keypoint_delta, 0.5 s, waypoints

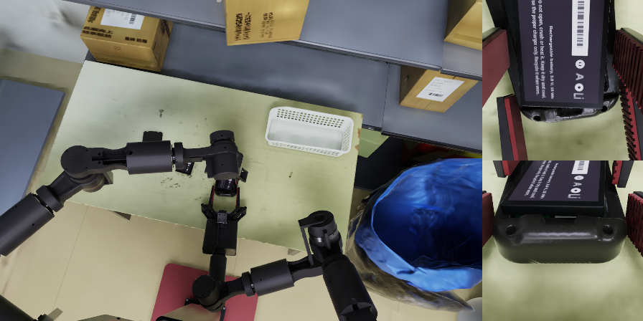R -47 1221 284, 6 39 92, 100 1 -7, 72. L -43 1206 318, 0 100 -1, 97 0 -23, 60. Camera 1238, 0 95 30, 100 0 0

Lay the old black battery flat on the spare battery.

R499501500508498498487498502 L500504500496500501504500499
